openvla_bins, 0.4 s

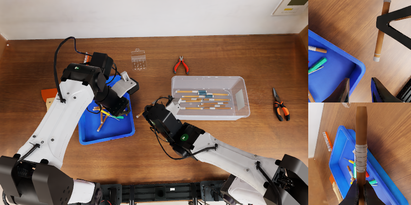R -23 24 694, -45 -39 80, 46 67 58, 7. L -104 24 654, 37 37 85, 69 51 -52, 24. Camera 794, 1 -37 -93

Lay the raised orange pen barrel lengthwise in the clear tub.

164 119 134 83 146 157 1 97 118 147 125 91 88 65
